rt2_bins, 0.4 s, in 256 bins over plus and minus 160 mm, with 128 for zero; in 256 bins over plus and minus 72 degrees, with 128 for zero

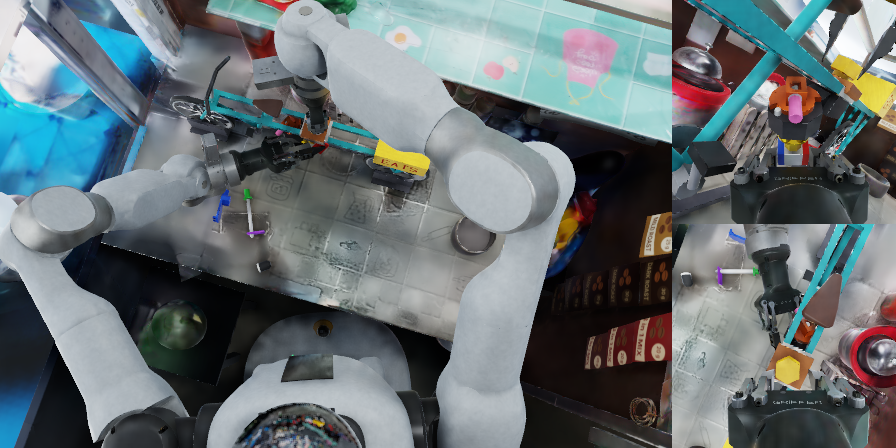R 537 -28 221, -1 0 -100, 100 8 0, 43. L 537 -27 97, 26 -96 -10, -84 -28 47, 38. Camera 160 -41 1182, 17 -1 -98, -6 -100 0

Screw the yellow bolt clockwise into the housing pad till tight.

0 128 127 129 128 128 205 144 128 128 128 128 128 128 196
